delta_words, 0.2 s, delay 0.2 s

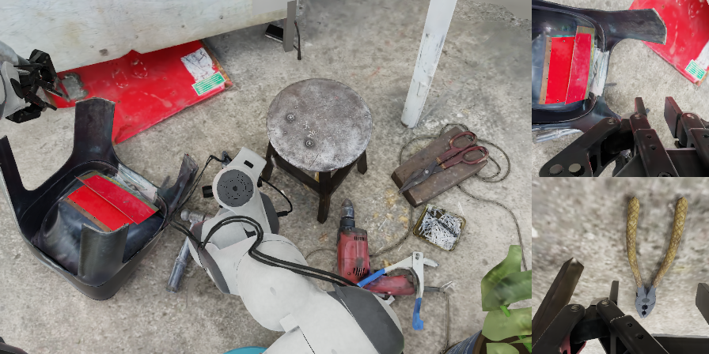R -87 1159 508, -9 91 41, -98 0 -21, 70. L -406 798 530, 12 95 29, 36 -31 88, 24. Camera 1226, 0 91 42, 100 0 0

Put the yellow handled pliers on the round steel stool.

R right 2 down 1 near 4 tipaway 0 open 1 L right 0 open 1
